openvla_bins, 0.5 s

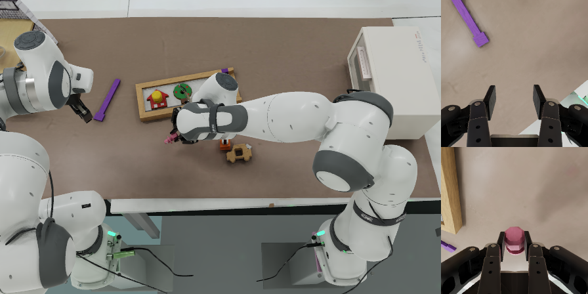R -154 -39 1260, -50 40 77, 46 87 -16, 29. L -428 -101 1139, 0 41 91, 69 65 -30, 49. Camera 1200, 0 -42 -91

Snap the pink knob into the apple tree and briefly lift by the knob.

130 96 136 186 139 89 1 128 128 128 128 128 128 143
